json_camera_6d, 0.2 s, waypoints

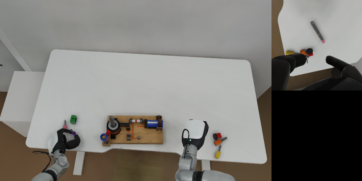R 262 184 1053, 40 12 91, -9 -98 17, 36, tips -10 85 193, -12 139 196, -17 98 120, -37 101 116, -58 103 121. L -311 220 1203, 42 -17 89, -79 -56 26, 18, tips -6 86 196, -5 120 199, 5 92 124, 26 97 121, 46 101 126. Camera 1193, 0 -45 -89
{"right": {"position": [0.262, 0.184, 1.053], "rotation": [-0.913, 0.145, 0.380, -0.086, -0.982, 0.167], "gripper": 0.036, "thumb": [-0.010, 0.085, 0.193], "index": [-0.012, 0.139, 0.196], "middle": [-0.017, 0.098, 0.120], "ring": [-0.037, 0.101, 0.116], "little": [-0.058, 0.103, 0.121]}, "left": {"position": [-0.311, 0.220, 1.203], "rotation": [-0.454, 0.810, 0.370, -0.786, -0.560, 0.263], "gripper": 0.018, "thumb": [-0.006, 0.086, 0.196], "index": [-0.005, 0.120, 0.199], "middle": [0.005, 0.092, 0.124], "ring": [0.026, 0.097, 0.121], "little": [0.046, 0.101, 0.126]}}

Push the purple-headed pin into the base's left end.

{"right": {"position": [0.262, 0.184, 1.053], "rotation": [-0.914, 0.144, 0.380, -0.086, -0.982, 0.168], "gripper": 0.040, "thumb": [-0.010, 0.085, 0.193], "index": [-0.012, 0.138, 0.196], "middle": [-0.017, 0.098, 0.120], "ring": [-0.037, 0.101, 0.116], "little": [-0.058, 0.103, 0.121]}, "left": {"position": [-0.310, 0.217, 1.203], "rotation": [-0.448, 0.811, 0.375, -0.790, -0.556, 0.259], "gripper": 0.000, "thumb": [-0.006, 0.086, 0.196], "index": [-0.005, 0.120, 0.199], "middle": [0.005, 0.092, 0.124], "ring": [0.026, 0.097, 0.121], "little": [0.046, 0.101, 0.126]}}
